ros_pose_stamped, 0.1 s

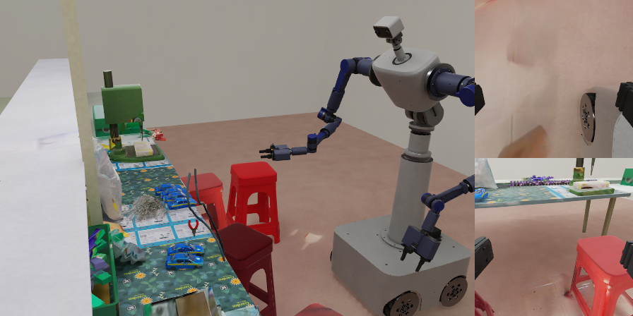R 673 -425 69, 94 -34 -8, -34 -94 -1, 82. L 337 412 -208, 34 -1 -94, 1 -100 2, 82. Base. Camera 1617 1591 857, -34 -87 -34, -93 37 0
right_pose: {position: {x: 0.6727, y: -0.4252, z: 0.0685}, orientation: {x: 0.723, y: -0.130, z: 0.668, w: 0.114}}
right_gripper: {position: 0.0820}
left_pose: {position: {x: 0.3370, y: 0.4124, z: -0.2082}, orientation: {x: 0.985, y: 0.006, z: 0.175, w: 0.008}}
left_gripper: {position: 0.0820}
base: {forward: 0.0000, left: 0.0000, turn_left: 0.000}

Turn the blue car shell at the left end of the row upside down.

right_pose: {position: {x: 0.6728, y: -0.4252, z: 0.0687}, orientation: {x: 0.723, y: -0.130, z: 0.669, w: 0.114}}
left_pose: {position: {x: 0.3370, y: 0.4125, z: -0.2082}, orientation: {x: 0.984, y: 0.006, z: 0.175, w: 0.008}}
base: {forward: 0.0096, left: 0.0021, turn_left: 0.010}
